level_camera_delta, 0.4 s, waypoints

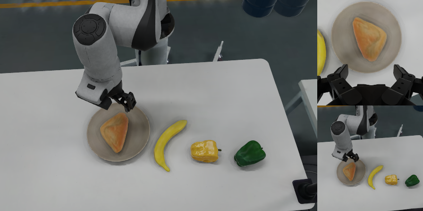R -133 713 382, 2 100 0, -90 1 43, 85. Camera 859, 1 88 47, 100 -1 0

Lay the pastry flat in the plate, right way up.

R499502497501501502499
